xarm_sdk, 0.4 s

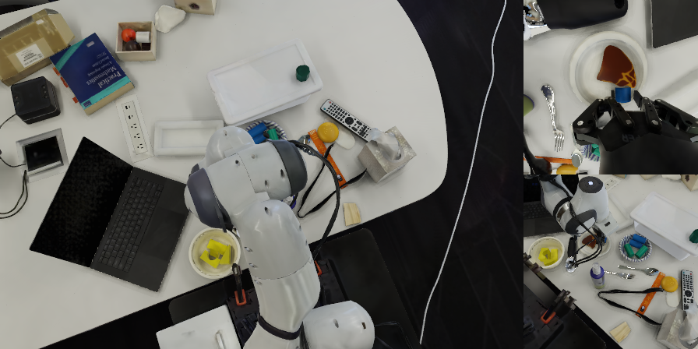R 521 16 20, 14 3 -99, 82 55 13, 47. Camera 97 49 1443, 26 -9 -96, -35 -94 -1
arm.set_servo_cartesian([520.7, 15.9, 20.2, 172.5, 2.8, 123.6])
arm.set_gripper_position(456)

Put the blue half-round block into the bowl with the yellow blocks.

arm.set_servo_cartesian([518.7, 15.7, 22.0, 172.7, 2.9, 123.6])
